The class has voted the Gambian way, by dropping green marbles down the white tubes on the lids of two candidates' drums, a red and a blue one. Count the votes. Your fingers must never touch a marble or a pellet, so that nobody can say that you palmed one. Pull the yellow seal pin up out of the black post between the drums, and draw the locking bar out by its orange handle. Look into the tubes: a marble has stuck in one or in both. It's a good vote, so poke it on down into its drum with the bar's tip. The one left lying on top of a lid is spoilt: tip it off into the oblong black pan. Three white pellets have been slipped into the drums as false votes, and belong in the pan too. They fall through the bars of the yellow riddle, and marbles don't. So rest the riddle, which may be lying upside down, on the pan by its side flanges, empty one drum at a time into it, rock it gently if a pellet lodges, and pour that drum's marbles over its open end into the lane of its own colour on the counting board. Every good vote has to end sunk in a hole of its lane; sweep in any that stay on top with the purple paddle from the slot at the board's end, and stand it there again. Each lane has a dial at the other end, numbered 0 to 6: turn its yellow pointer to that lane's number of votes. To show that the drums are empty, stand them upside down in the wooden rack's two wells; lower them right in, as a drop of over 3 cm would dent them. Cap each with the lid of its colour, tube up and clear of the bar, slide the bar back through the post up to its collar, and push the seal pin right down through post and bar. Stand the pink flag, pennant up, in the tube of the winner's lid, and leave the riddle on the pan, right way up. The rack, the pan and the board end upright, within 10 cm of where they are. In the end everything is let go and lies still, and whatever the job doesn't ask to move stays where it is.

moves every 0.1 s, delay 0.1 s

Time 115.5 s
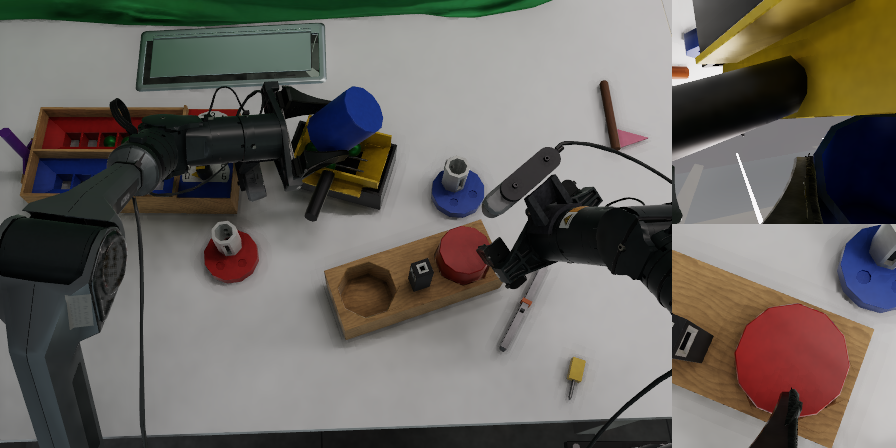C567 R546683326470587539577498564083 L494687364590534527477485596064

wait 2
R494493505500502504505 L497489502505499502490
R488486510500504509505 L495477504510498503490
R474470521499508518500 L489452509521496506490
R463458530498511525500 L485432514531494510490
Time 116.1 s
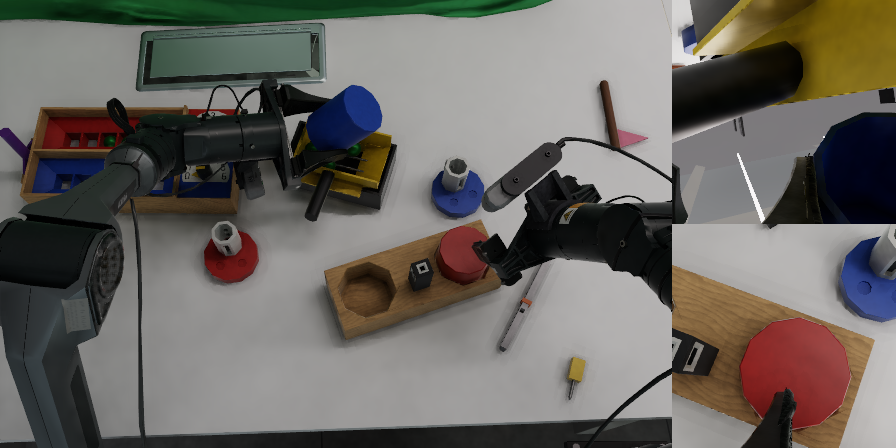C567 R543680328467585540579502562087 L494683364590533529477479595064

R456451535496513530500 L482421517536493512490
R453448537495515532500 L480420517537492512490
R451446538495516534500 L483435514530493511490
R450445538495516534500 L487449512523494509490
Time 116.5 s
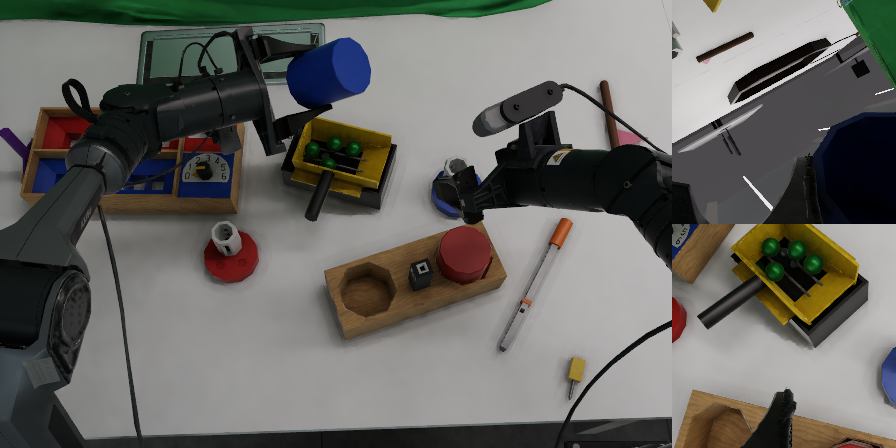C567 R530664339448573545582529549087 L489660368584529546475445580064

R449444538495515534500 L492470508514496506490
R450443540496516534500 L495484506508497504490
R452450540497515531500 L496491504505498503490
R454457539497513529500 L497492504504498502490
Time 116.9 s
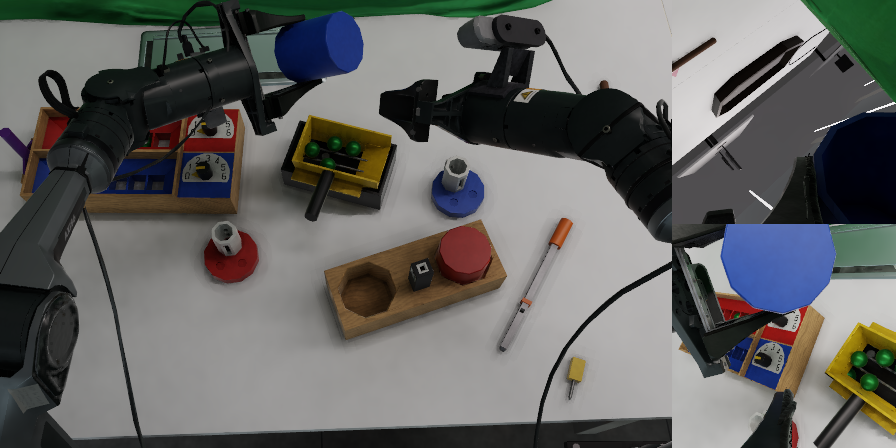C567 R514646351433553552573561532087 L487652370581527552476434571064

R462475533498509520500 L497492504504498502490
R470490526498505512500 L497492504503498502490
R481498516499503506500 L498493503503499501490
R490499508 L499495501
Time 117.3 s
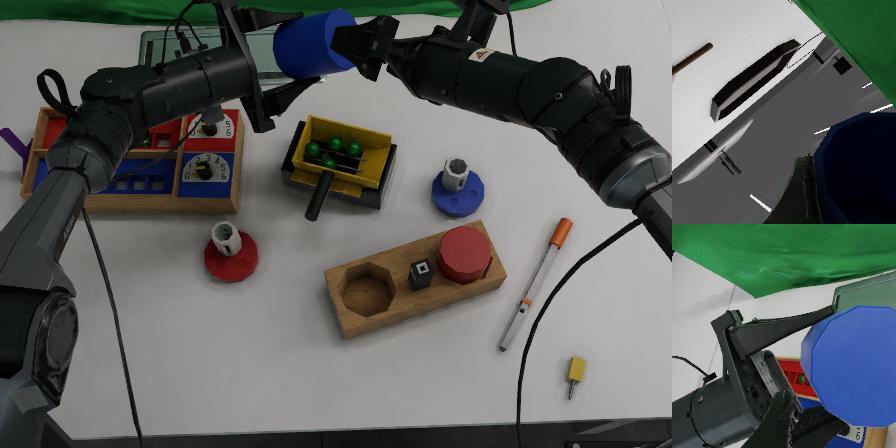C567 R502639360429540557562575523087 L486651371580527553477432570064

R495498504 L499497500
R496497503
R496497503
R496497503
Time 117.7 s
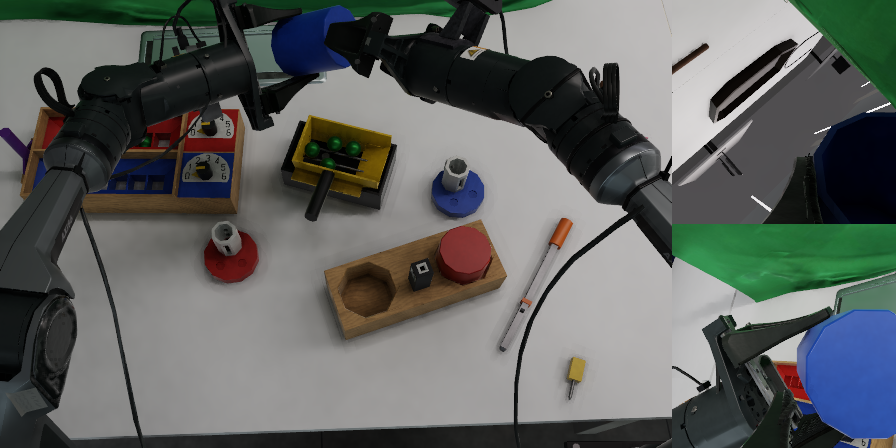C567 R501639361429540558561576523087 L486650371580527554477431569064

R497498502
R498500501
hold
hold
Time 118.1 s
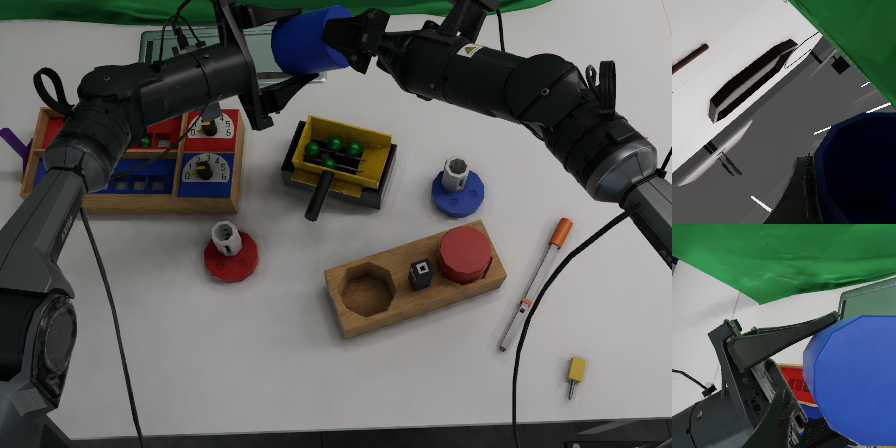C567 R500639362429539558560577523087 L486650371580527554477431569064

hold
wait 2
R495502504
R490504508
R486507511
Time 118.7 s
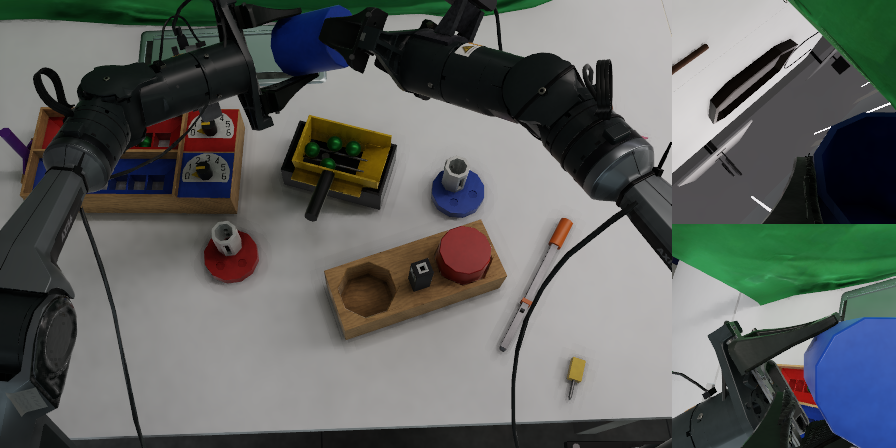C567 R499639363428539558560577523087 L486650371580527554477431569064

R485508512500499500500
R487508512
R488507511
R493504506
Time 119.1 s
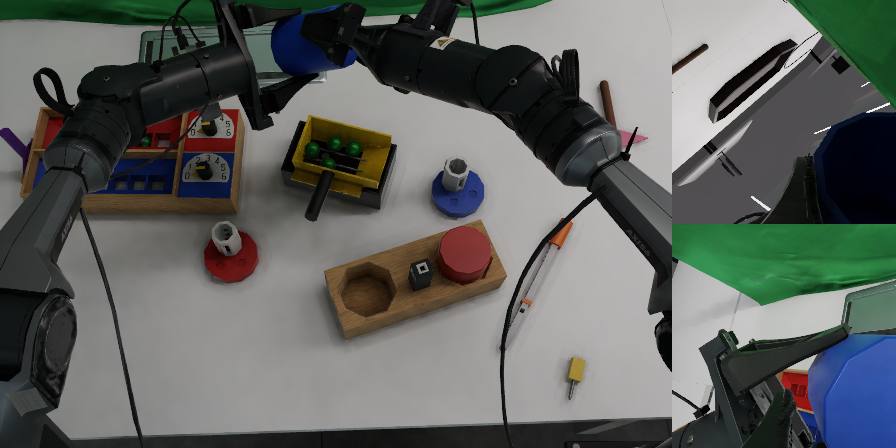C567 R494642367428539557560577523087 L486650371580527554477431569064

R497502502
hold
hold
hold
R500500500501500499464
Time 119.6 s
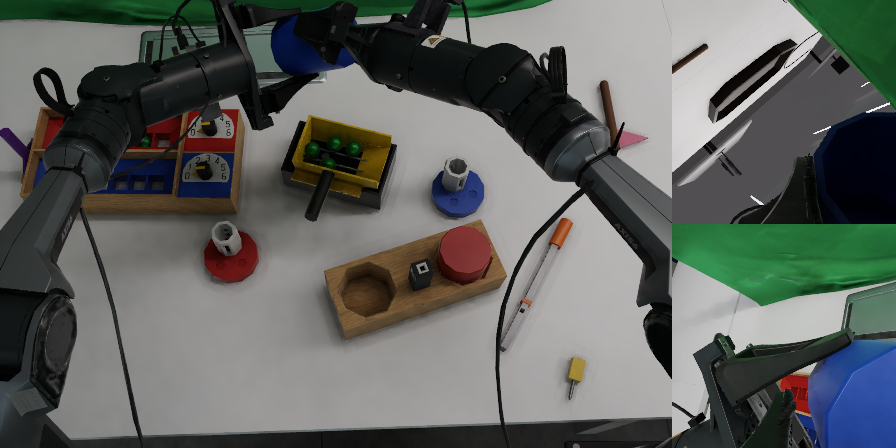C567 R493643368428539557560577523087 L486650371580527554477431569064

R500500500501500499464
R500500500501500500479
R500500500500500500488
R500500500500500499488
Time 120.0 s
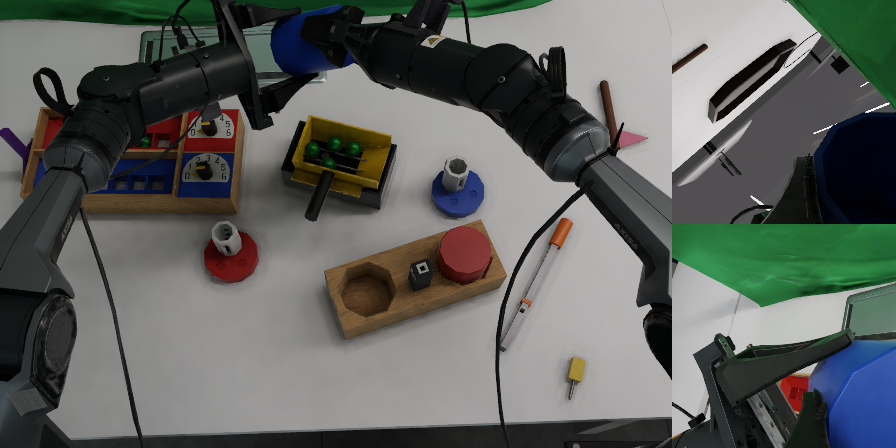C567 R492643368428538558560577523064 L486650371580527554477431569064

R500500500500500500488
hold
hold
hold
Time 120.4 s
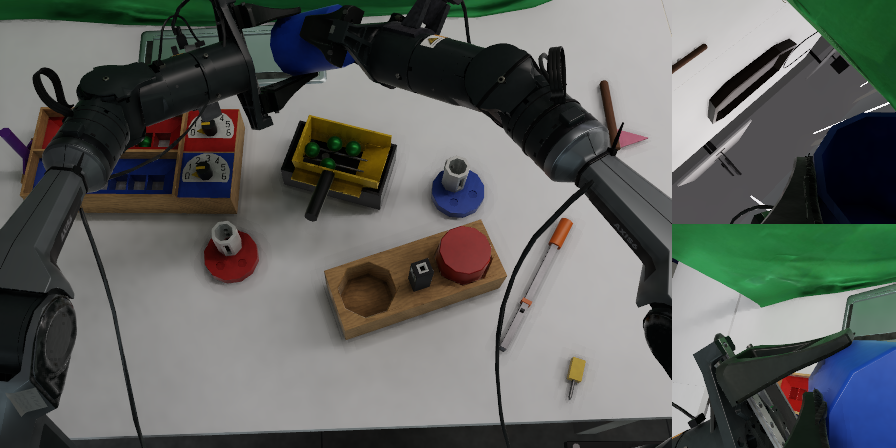C567 R492643368428538558560577523064 L486649371580527554477431569064

hold
L501501500499500500522
L501501500499500500522
L501501500500500500514
hold
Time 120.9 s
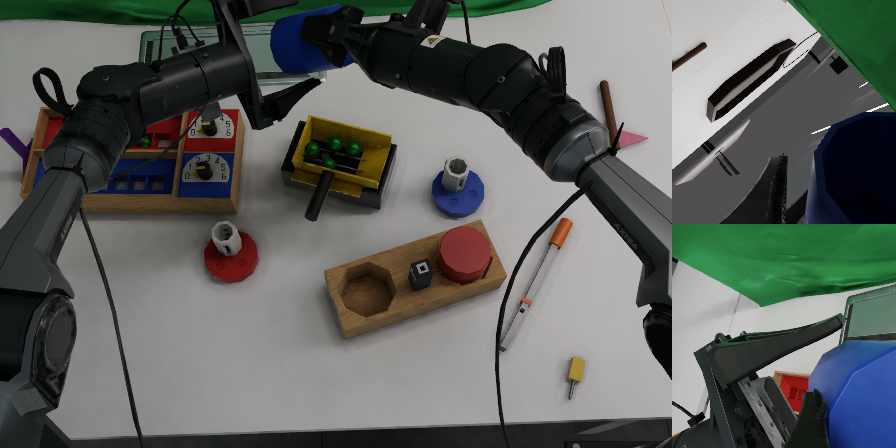C567 R492643368428538558560576524064 L486649371580527554476432569084

L493498496
L485496491
R503504493501496496490 L474497482502503505500
R505508486502492492490 L467500474504507510500
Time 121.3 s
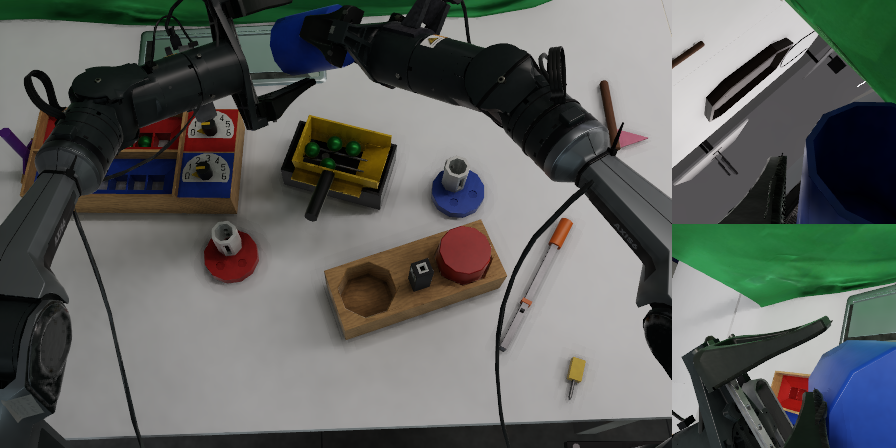C567 R492643368428538558560576524064 L483648369580526555476431568084

R509515469503484485490 L478513476508513519500
R514517457505477480490 L492523480511519526500
R519518449507472475490 L503531484513522530500
R520520445508470472490 L506533487515523531500
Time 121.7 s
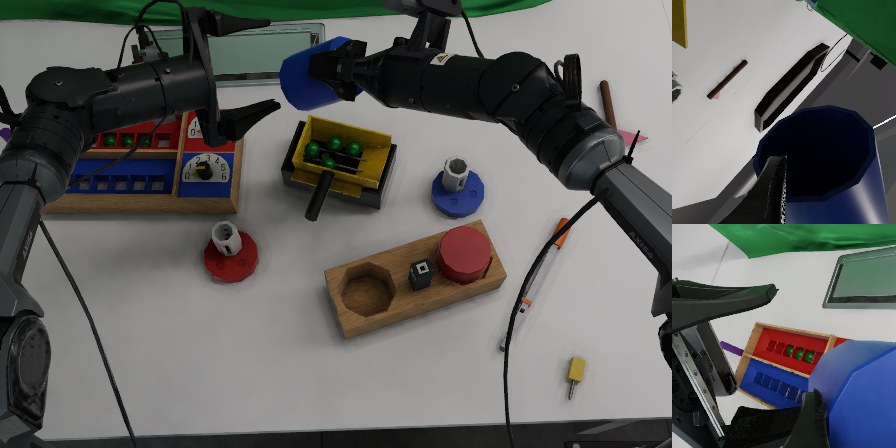C567 R495648359425548546565566538064 L476649363580538547500422563084

R521523443508469471490 L509536489514523531500
R522525442508468471490 L509537490514523532500
R523525442508468471490 L509536490514523532500
R523525442507468471490 L508536490514524532500
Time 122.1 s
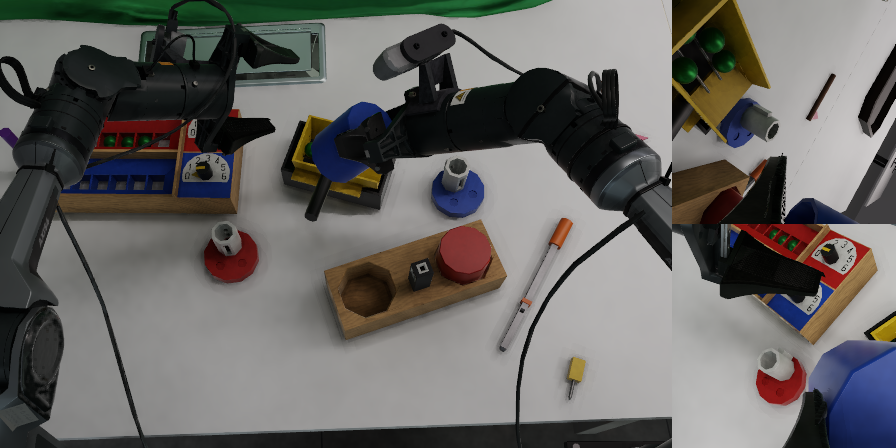C567 R502655342431567527564540566064 L479658360573559535542421545084

R523525441507469471490 L508535491514523532500
R523526441507469471490 L507535491515523532500
R524525444507470472490 L507535491515523532500
R524523448507472473490 L506534494515523531500
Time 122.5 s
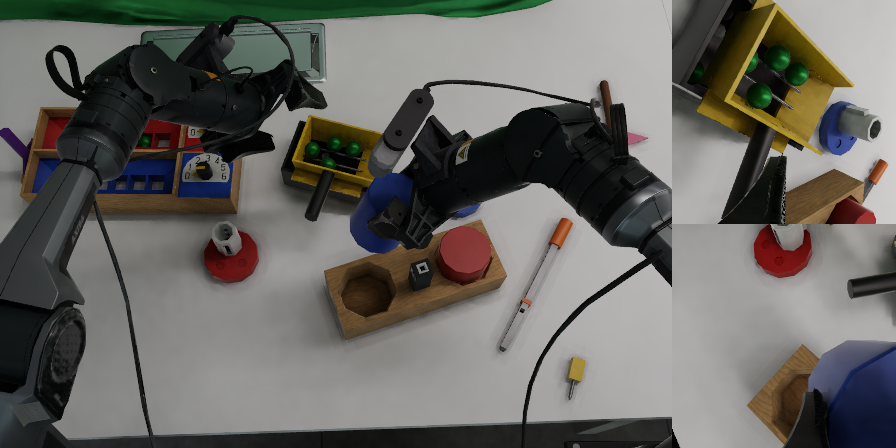C567 R509663324448584512544515588064 L482668355557577527576438518084

R520518460505478479490 L506533496516522531500
R517513470504483484490 L506532497517522531500
R511507483502491490490 L505530497516521530500
R508503491501496495490 L505531497515520529500
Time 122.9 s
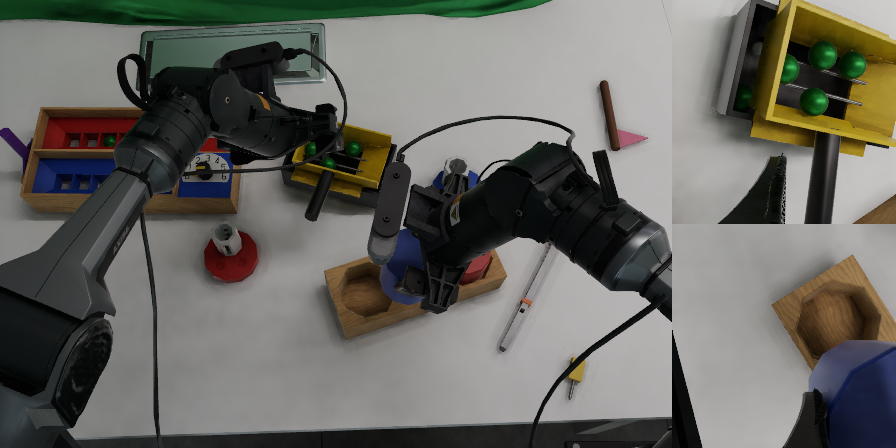C567 R514669312464593507523502597064 L485677353535589529594467488084

R506501495500499497490 L503527498511515523500
R505500496 L502522499508511517500
R505500496 L500515500505506509500
R505500497 L500510501503503505500
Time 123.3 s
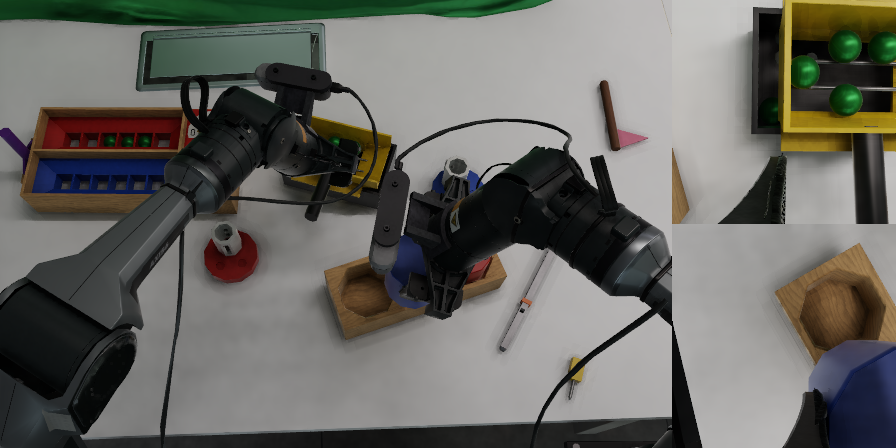C567 R514669311466594507521500598064 L486683351519592534595493468084

R504500497 L500507501
R503500498 L501506501
L501506501
L501506501
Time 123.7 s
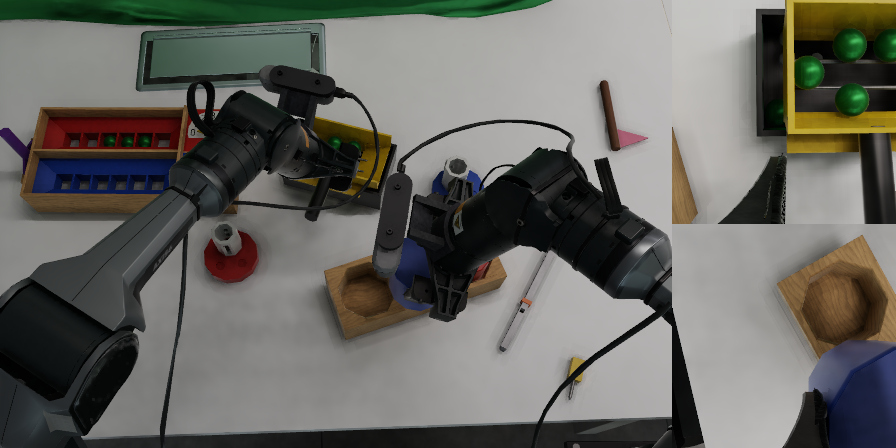C567 R515669310468594507520500598064 L486684351517592535594495467084

L501506500
L501505500
L500503500
hold
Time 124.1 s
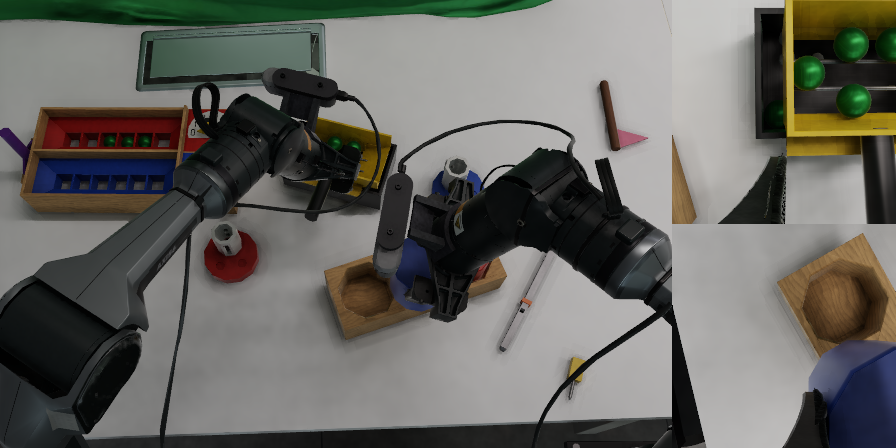C567 R516669310468594507521500598064 L486685352516592535594496467084

hold
hold
L500505488498499502460
L501510476497498504460
L502519478497498504473
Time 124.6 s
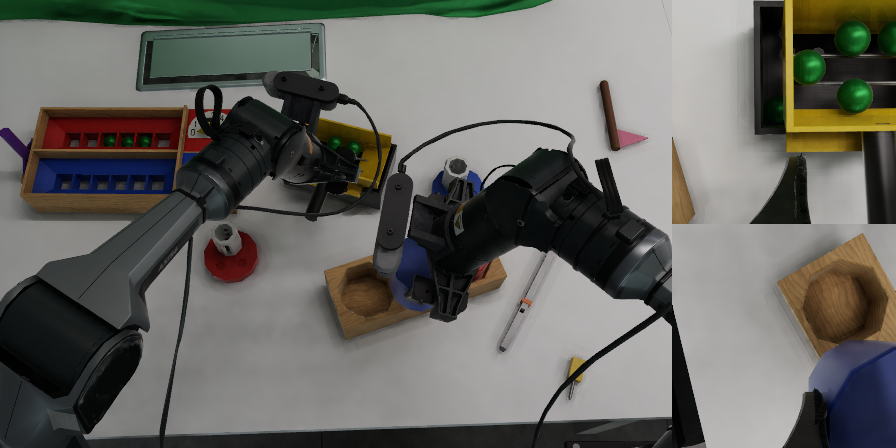C567 R516669310468594507521500598064 L486687350515593534594497467060

L503523486498498502492
L503521498
L503521505
L502514505
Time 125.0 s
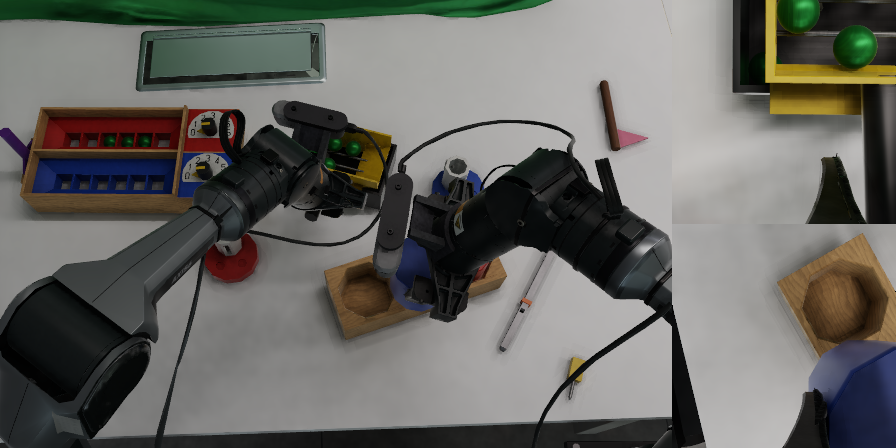C567 R516669310468594507521500598064 L487694345512594532595499469042

L501506503
hold
hold
hold
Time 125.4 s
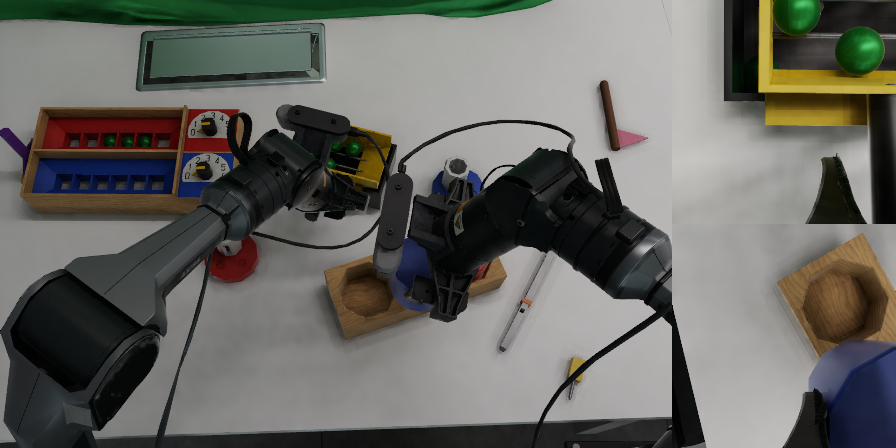C567 R516669310468594507521500598064 L488697346512594532595499469042

L499500501500500500465
L499500501500500500465
L499500501500500500480
L499500501500500500491
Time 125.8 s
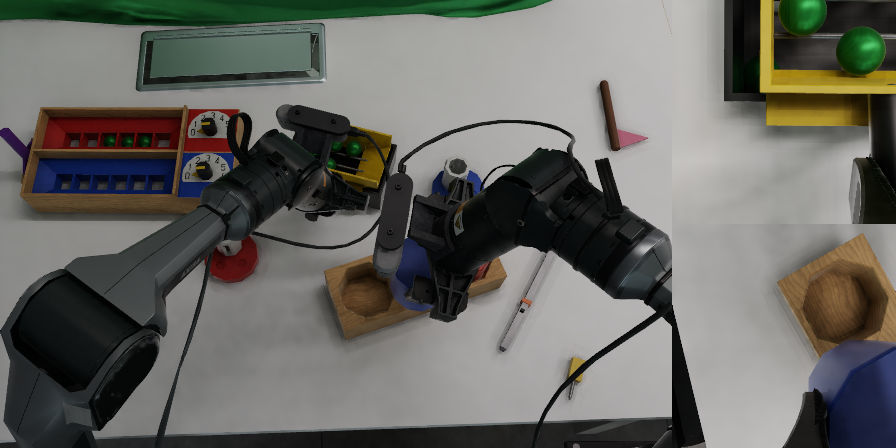C567 R516669310468594507521500598064 L488697346512594532595499469017

L500500501500500500491
L500500500500500500491
R492494506502500502490 L500491500
R484488513504500503490 L500482500
R467493520502500502490 L492471500
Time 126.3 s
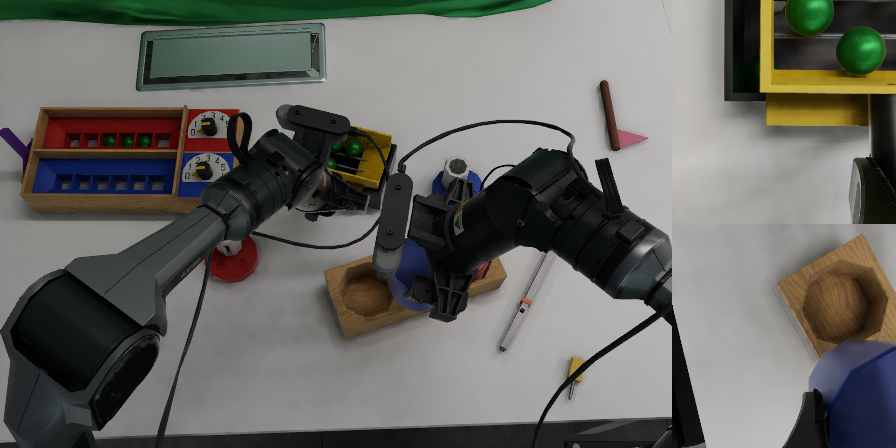C567 R515668311467594507521500598064 L487697346511594531595499469017

R453503525500500500490 L485460501500500500490
R463531513494500494490 L465461501500498500490
R479552499490500489490 L449466500500497500490
R491550495492500491490 L438474498499496500490
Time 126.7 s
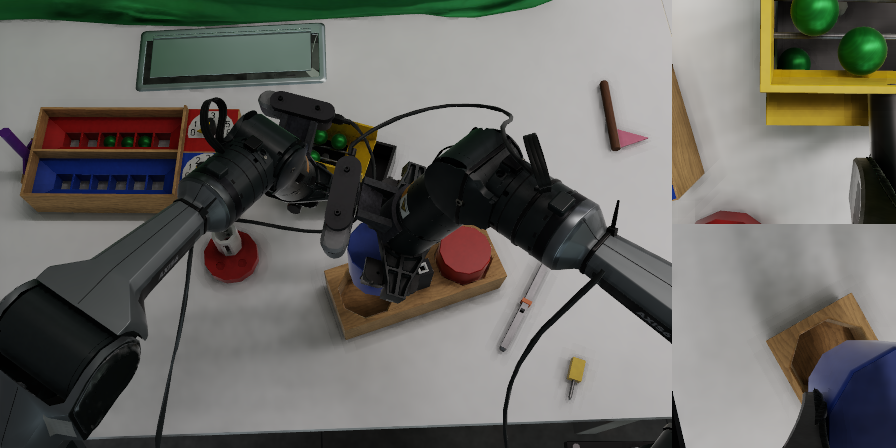C567 R503672315469595504520502598064 L480689346509595530595500469017

R496540498495500494490 L435479495499496500490
R497523502 L436481493499496499490
R497512503 L437480494500495499490
R497506503 L437481495501494499490
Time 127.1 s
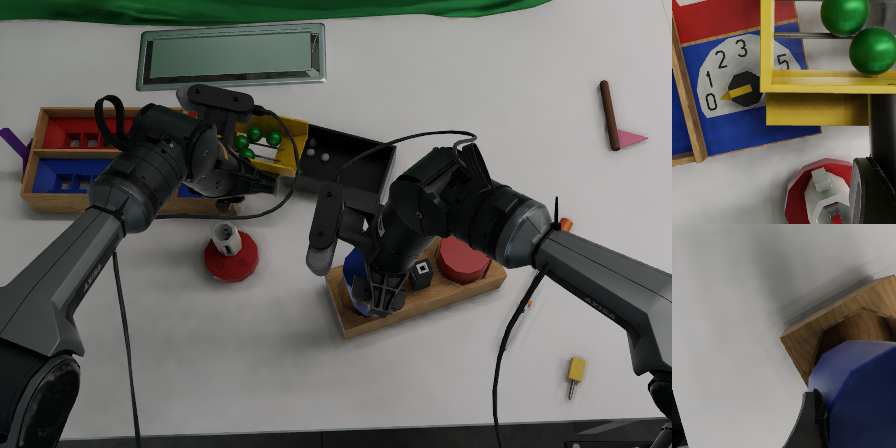C567 R503683313477597498520507598064 L458684344506596528597501475017

R497505502 L437482496502493499490
R498505502 L437483497502493498490
R498505502 L437483497502492498490
R498504501 L437484498503492498490
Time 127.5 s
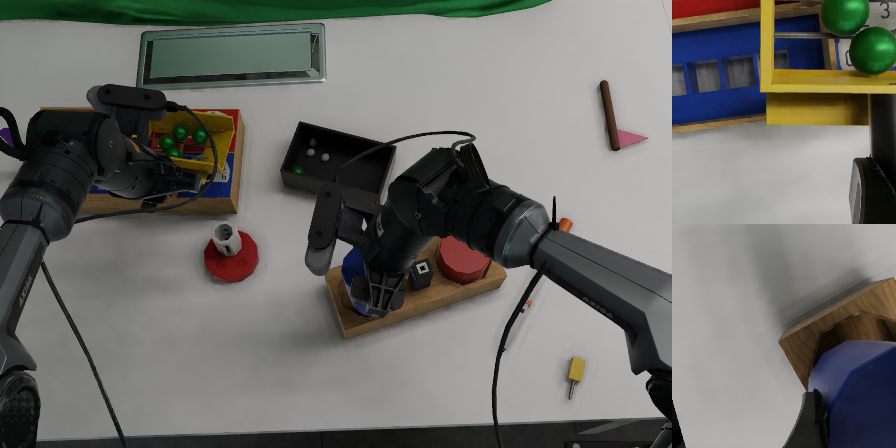C567 R502683314476597499521506598064 L435680342504596528599501483017

R499503501 L438485499503492499490
L438486499503493499490
L438485500504494499490
L444491502505496499490
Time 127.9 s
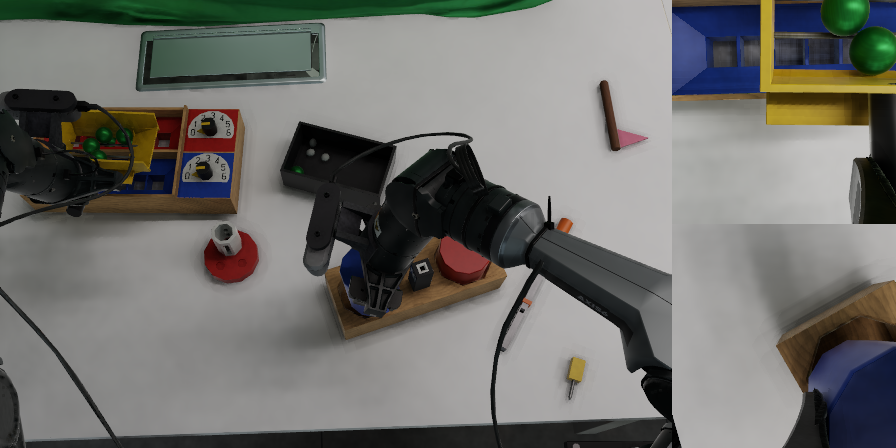C567 R502684314476597499521506598064 L413678340502596529600500493017

L450499502504498499490
L471513502503499499490
L487521505504500499490
L498524506504500499490
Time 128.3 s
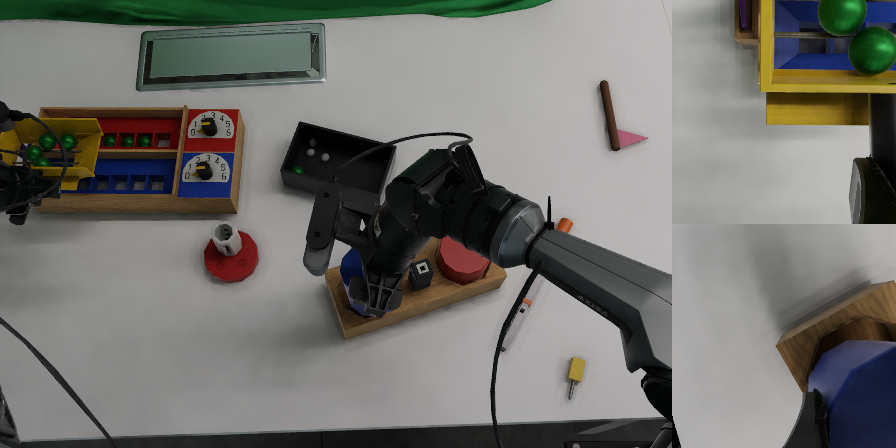C567 R502684314476597499521506598064 L397680339501595531600500496017

L501524505503500499490
L500513505
L500503505503499500490
L500496505503499500490
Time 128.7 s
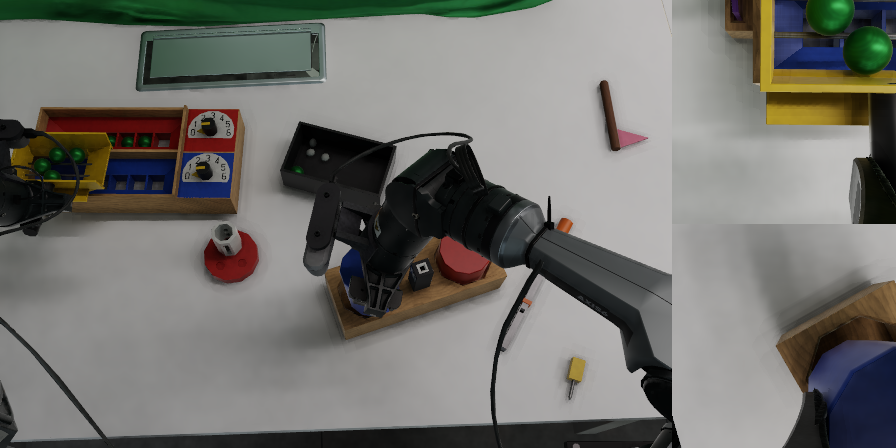C567 R502684314476597499521506598064 L397688339502595531600499496017

L501495505503499500490
L501495504
L501495504
L501496503
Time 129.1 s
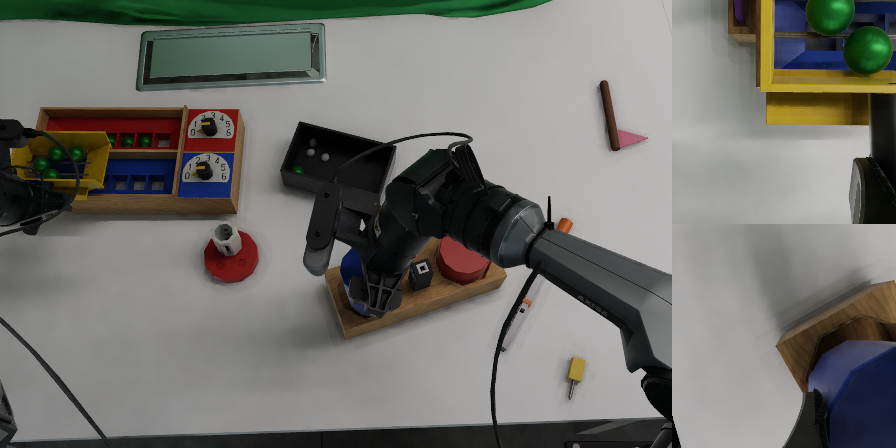C567 R502684314476597499521506598064 L397688339501595532600500496017

L501496503
L501497502
L500497501
L500497501
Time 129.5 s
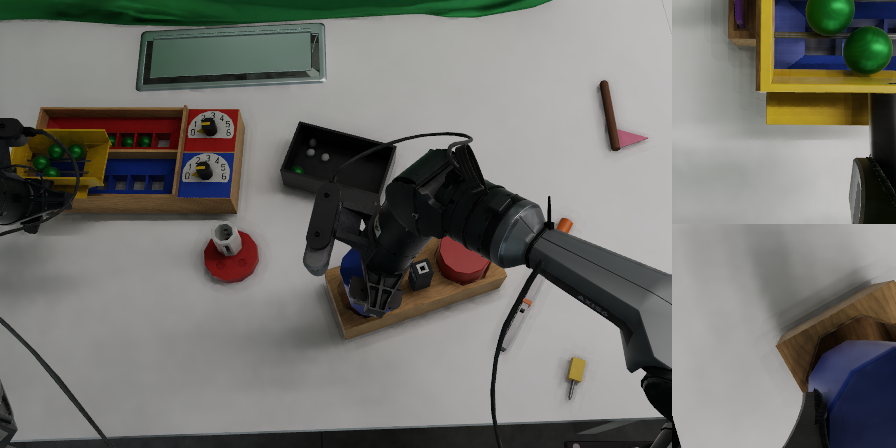C567 R502684314476597499521506598064 L397688340502595533600500496017

L500498501
hold
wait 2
R500503500 L500498501501500502490
R500507501 L501498501501500505490
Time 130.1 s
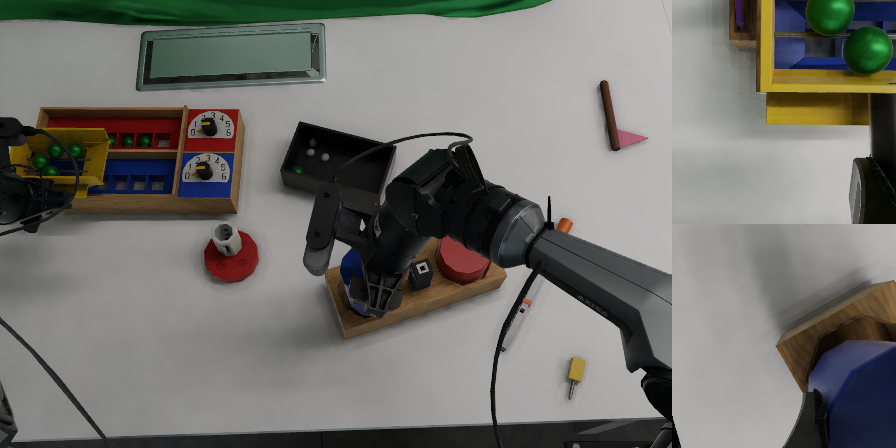C567 R502684314477597499521506598064 L397688340501594533600500497017

R498508502 L501498500501500509490
R495508503 L501500498500501512490
R494506504 L501501497499501513490
R494504505 L500501497500501513490
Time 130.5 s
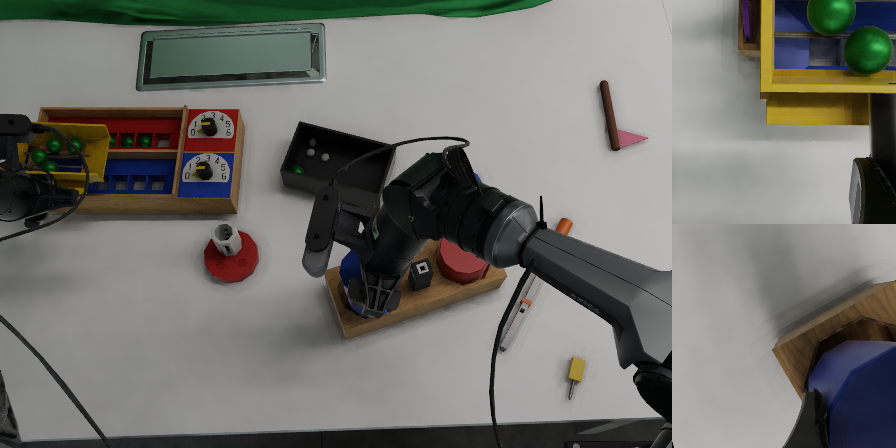C567 R502687314477597498521507598064 L398686341493594535600509497017

R495505504502500502490 L500500498500500513490
R497507503503500504490 L499500499500500513490
R500510501505500505490 L499498499500500517490
R502511498505500506490 L499497498501501521490
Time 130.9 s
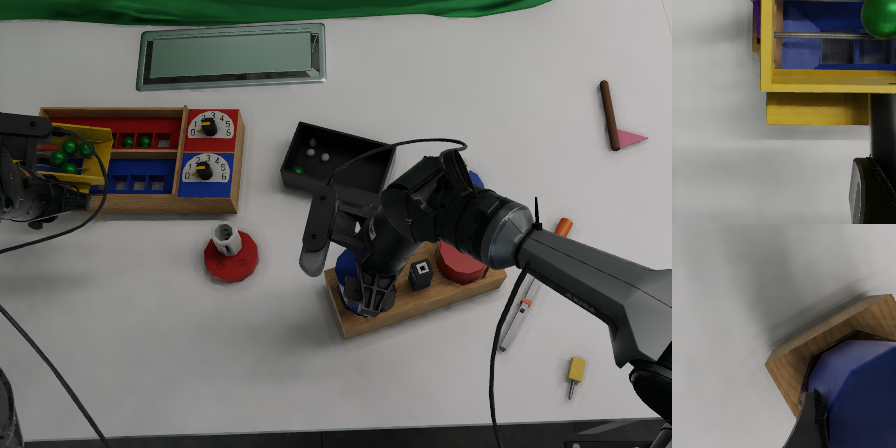C567 R500689315475597501521505598064 L399686341480592534597522497017

R501511497504500506490 L497495498501500524490
R501512498503499505490 L495494499502500526490
R501514499503500504490 L489492499501500527490
R500514500503500504490 L483491497501499528490
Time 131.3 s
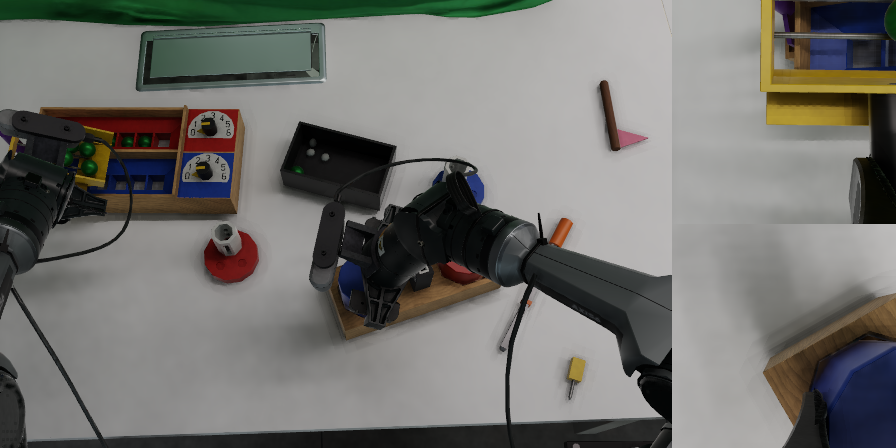C567 R501695314470595505520502598064 L399684341458583536589546496017

R500509500502500503490 L479491497500498528490
R499503500 L478492497500498529490
L480494497499498529490
L482496495499497530490
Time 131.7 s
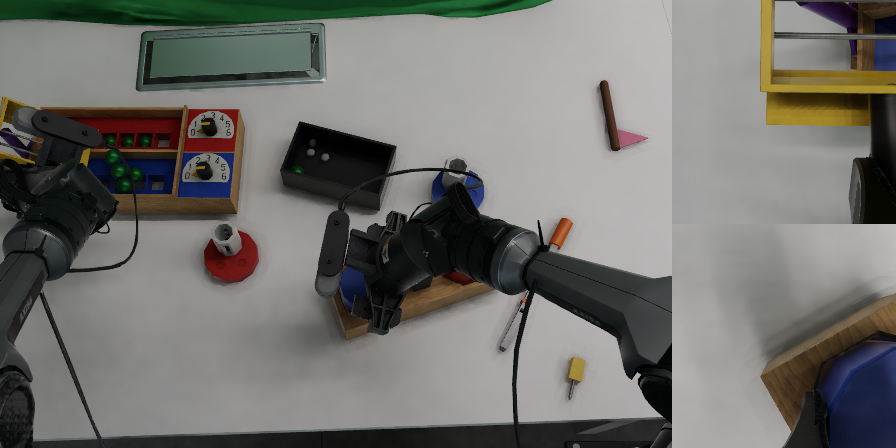C567 R501698314468595506520500598064 L395680342437568539573569498017

L488497495499498527490
L492496496499498524490
L494497496499498516490
L494497496499498511490
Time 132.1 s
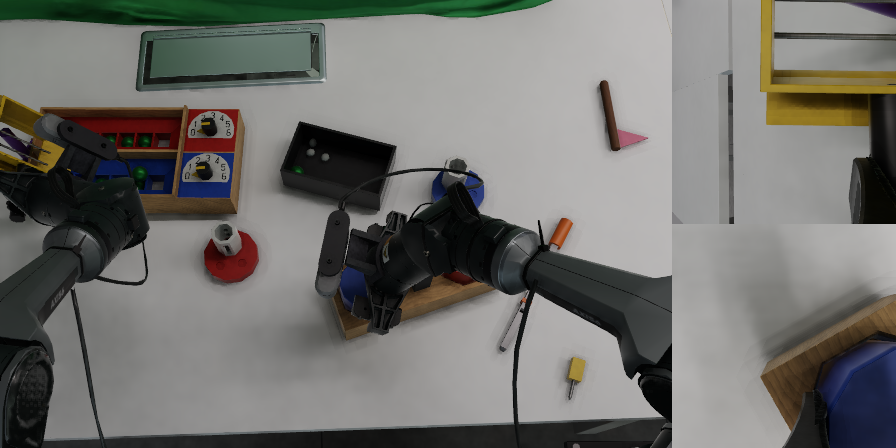C567 R501698314468595506520500598064 L393680341423551538555584498017

L494498496499498507490
L494499496498499506490
L494500496498499506490
L494500496498499506490
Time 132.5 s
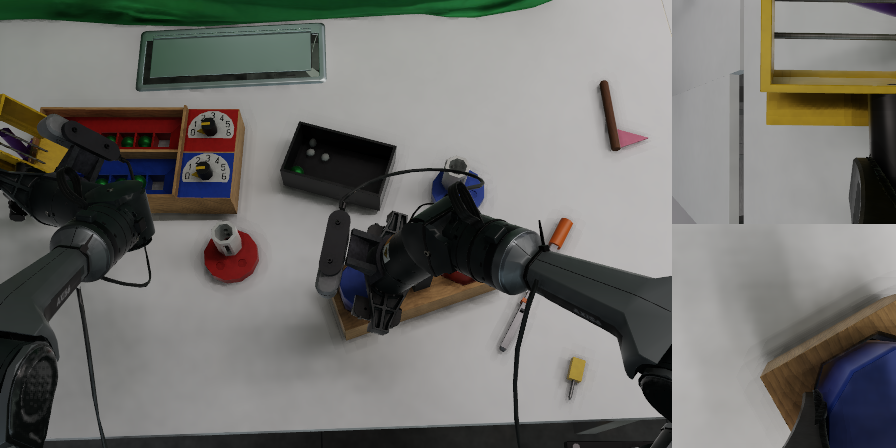C567 R501698314468594506520500598064 L393679341421549538552585499017

L495499496498499505490
L497499498499499503490
hold
hold
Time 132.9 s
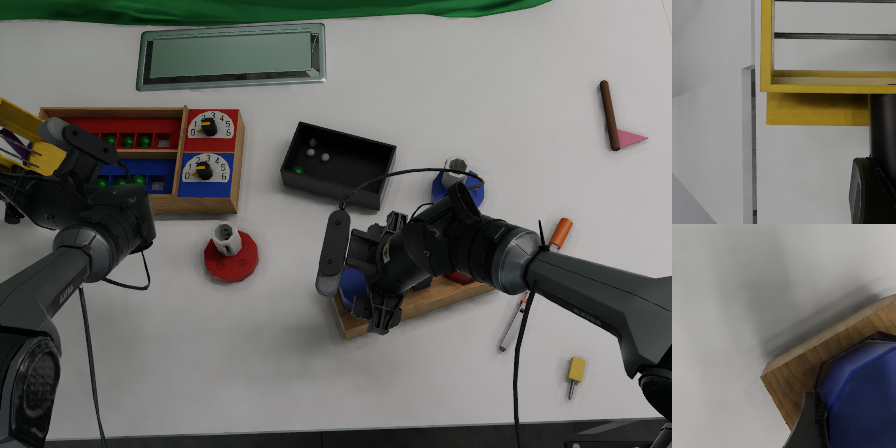C567 R501698314468594506520500598064 L392679340419546536548587498017

hold
hold
R500500500500500500520 L502490501500500499490
R500500500500500500520 L505480502501499498490
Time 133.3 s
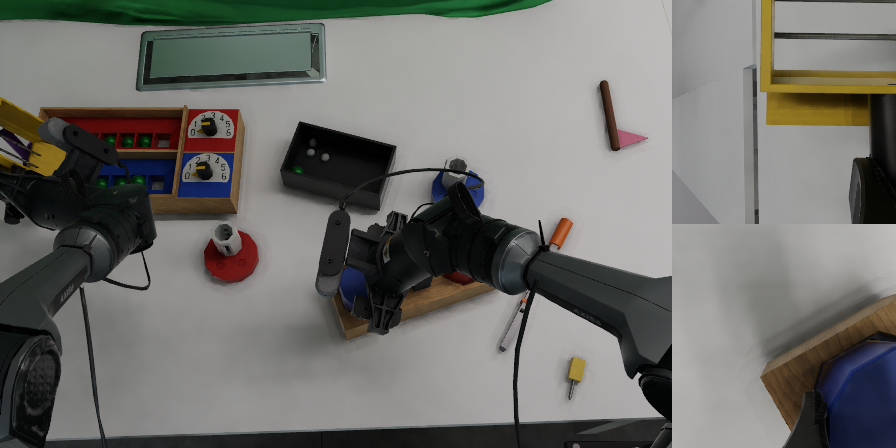C567 R501698314467594507520500598067 L392679340419546536548588497017

R501500500499500500513 L529480512503498487490
R502501498 L551483521506497477490
R503492498 L572491525504499469490
R505483498 L582499524501502467490
